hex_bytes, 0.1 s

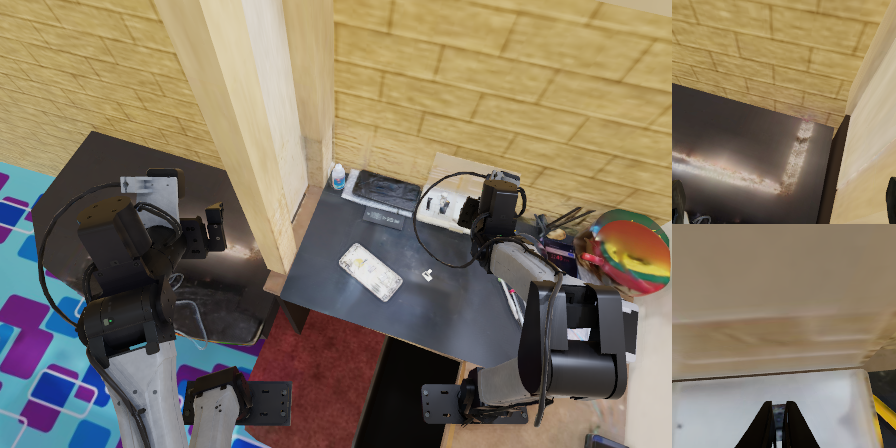R 326 809 415, 25 67 70, 94 2 -35, 7. L -237 568 287, 1 55 83, 100 -1 0, 98. Camera 868, 0 91 42, 100 1 0

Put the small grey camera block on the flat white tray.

7E77FF80C7FB7F6805FA2800800800800800800000
